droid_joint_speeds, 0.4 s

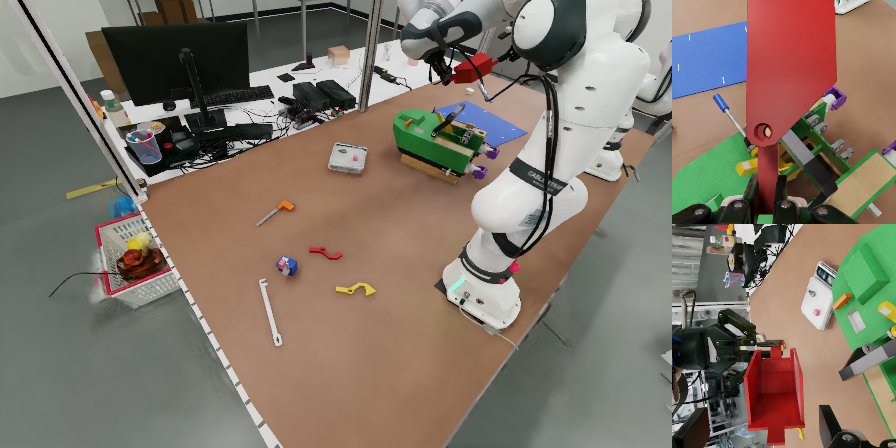R joints 65 -14 -13 -130 75 168 7, 411 -25 455, 35 81 -47, -19 -43 -88, 78. L joints -25 7 1 -105 -44 108 108, 487 141 358, -24 -62 -74, -91 41 -4, 14. Camera -50 1170 752, 47 -48 -74, -66 -75 7

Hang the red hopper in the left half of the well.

[0.00, 0.02, 0.00, 0.01, 0.00, 0.00, 0.00, 0.12, -0.01, 0.02, -0.01, 0.04, 0.00, -0.01, -0.02, 1.00]
